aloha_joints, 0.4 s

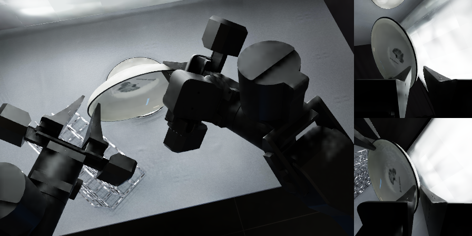R joints 25 79 82 -24 -9 -46, 385 -42 350, 77 53 -35, 61 -48 63, 5. L joints -23 66 60 -7 3 -153, 361 87 330, 87 -43 -22, 48 77 42, 21. Camera 155 -1 753, 35 -8 -93, -22 -98 0
[-0.400, 1.146, 1.055, -0.128, 0.058, -2.679, 0.24, 0.428, 1.386, 1.439, -0.413, -0.157, -0.796, 0.05]

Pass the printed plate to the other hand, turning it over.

[-0.400, 1.176, 1.066, -0.108, 0.060, -2.680, 0.23, 0.428, 1.387, 1.439, -0.413, -0.157, -0.796, 0.00]
